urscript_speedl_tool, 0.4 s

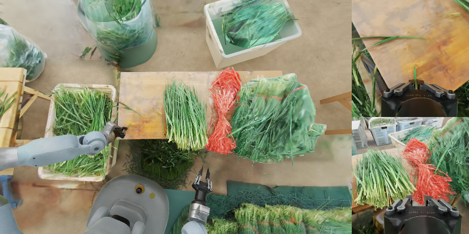R 150 836 -133, 28 61 74, 93 0 -36, 26. L -310 1006 86, 19 94 29, 83 0 -55, 6. Camera 1495, 0 99 16, 100 0 0

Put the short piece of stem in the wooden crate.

speedl(in_tool([0.000, 0.000, 0.000, 0.00, 0.00, 0.00]), a=5) # right
rq_move(190) # right
speedl(in_tool([0.008, 0.001, -0.033, -0.01, 0.01, -0.01]), a=5) # left
rq_move(255) # left
